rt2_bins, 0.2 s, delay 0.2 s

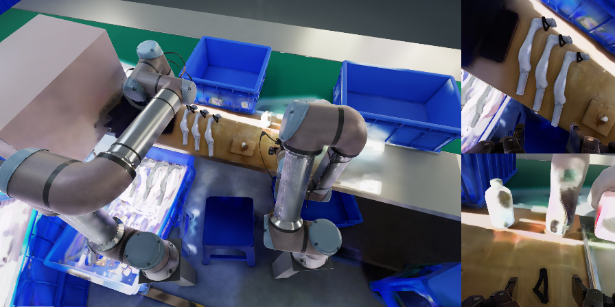R 480 -276 44, 74 -16 -66, -18 -98 4, 65. L 552 191 284, 4 -16 -99, 20 -96 17, 56. Camera -180 22 1066, 53 -3 -85, -7 -100 -1

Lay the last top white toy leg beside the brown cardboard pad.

0 129 128 130 119 142 150 65 128 128 128 128 128 128 92
